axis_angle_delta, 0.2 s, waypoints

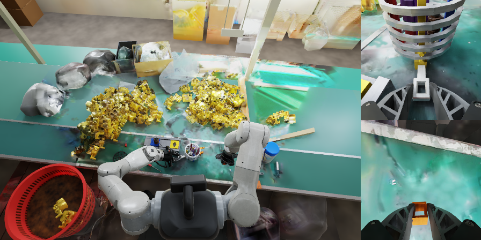R 340 -278 57, -13 5 -99, -2 100 5, 19. L 411 22 12, 11 -78 -61, -99 -15 0, 22. Camera -119 31 1310, 54 -2 -84, -5 -100 -1

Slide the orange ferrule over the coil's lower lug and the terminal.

right position: 1.9 1.5 -0.1; rotation: 0.39 -0.13 0.91 19.3; gripper: 0.0
left rotation: 0.23 -0.04 0.97 0.5; gripper: 0.0
